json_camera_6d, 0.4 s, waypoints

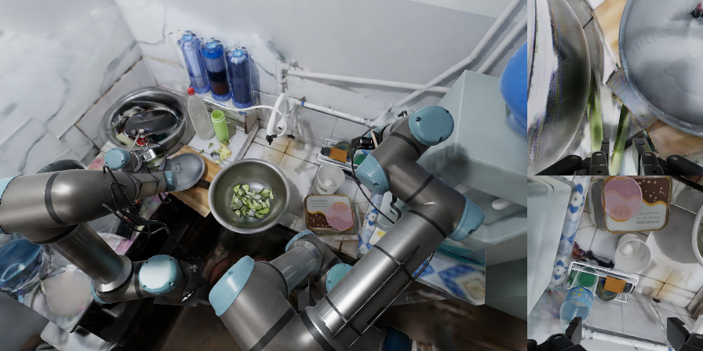R 331 -86 794, 4 3 100, -100 -6 4, 88. L -538 -39 1201, -8 7 99, 47 88 -3, 28. Camera 1077, -1 -49 -87
{"right": {"position": [0.331, -0.086, 0.794], "rotation": [-0.058, 0.998, -0.028, -0.998, -0.057, 0.040], "gripper": 0.088}, "left": {"position": [-0.538, -0.039, 1.201], "rotation": [0.881, -0.461, 0.109, 0.466, 0.885, -0.026], "gripper": 0.028}}

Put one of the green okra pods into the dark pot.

{"right": {"position": [0.331, -0.086, 0.794], "rotation": [-0.058, 0.998, -0.028, -0.998, -0.057, 0.040], "gripper": 0.088}, "left": {"position": [-0.546, -0.033, 1.238], "rotation": [0.854, -0.512, 0.097, 0.517, 0.855, -0.045], "gripper": 0.028}}
